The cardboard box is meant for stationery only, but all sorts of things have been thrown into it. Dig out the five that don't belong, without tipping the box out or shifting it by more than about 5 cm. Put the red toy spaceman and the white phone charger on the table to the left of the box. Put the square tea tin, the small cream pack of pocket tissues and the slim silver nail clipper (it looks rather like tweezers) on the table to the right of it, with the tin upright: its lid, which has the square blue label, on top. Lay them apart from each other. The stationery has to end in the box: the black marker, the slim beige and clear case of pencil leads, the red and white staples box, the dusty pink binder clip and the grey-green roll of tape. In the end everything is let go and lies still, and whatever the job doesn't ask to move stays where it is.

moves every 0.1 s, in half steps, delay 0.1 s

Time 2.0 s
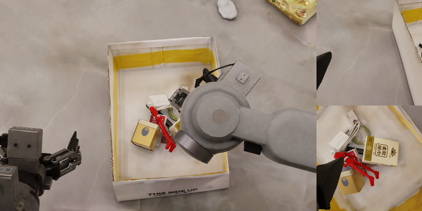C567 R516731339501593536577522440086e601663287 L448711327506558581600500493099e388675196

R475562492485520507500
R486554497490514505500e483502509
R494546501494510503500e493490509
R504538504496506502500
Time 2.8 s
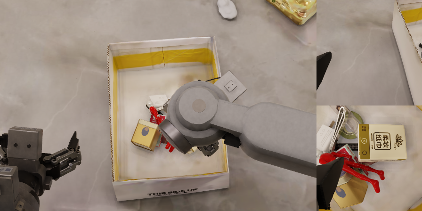C567 R511747338500597526566519428086e596666288 L448711327506558581600500493099e388675196

R504514502498502500500
R504516502
R500516502498504500500
R498512498
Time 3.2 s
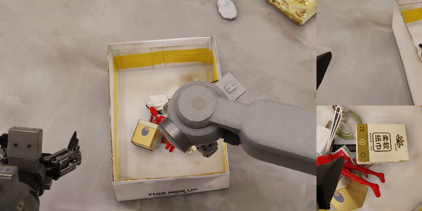C567 R511750339500597525565519426086e595665289 L448711327506558581600500493099e388675196

R500506498
Re501490506
Re501490506
R504500504
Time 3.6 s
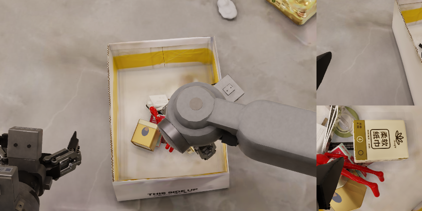C567 R511751338500597524564518426086e595665289 L448711327506558581600500493099e388675196

hold
hold
hold
hold
R502516504500504502500
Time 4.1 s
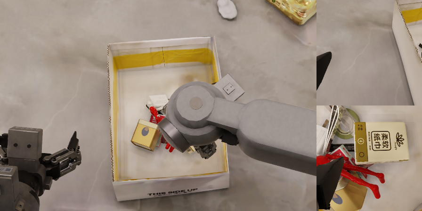C567 R511751338500597524564518426086e595665289 L448711327506558581600500493099e388675196

R501530508
R504528502498504500500
R498522500
R496520502
